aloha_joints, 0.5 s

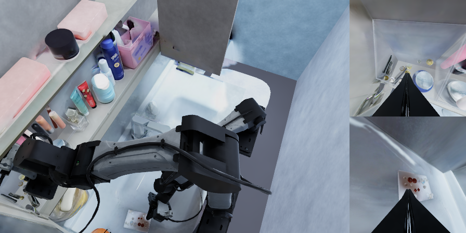R joints 51 200 90 79 -19 -51, 233 232 19, 25 84 -48, 83 8 56, 2. L joints 19 99 70 -7 -2 5, 467 322 531, 75 30 -59, 31 -95 -8, 1. Camera 66 333 1133, 21 -46 -86, -91 -41 0
[0.336, 1.719, 1.218, -0.130, -0.032, 0.082, 0.01, 0.890, 3.485, 1.575, 1.375, -0.338, -0.885, 0.02]

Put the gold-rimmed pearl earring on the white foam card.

[0.338, 1.719, 1.217, -0.122, -0.034, 0.082, 0.03, 0.892, 3.487, 1.574, 1.359, -0.331, -0.882, 0.02]
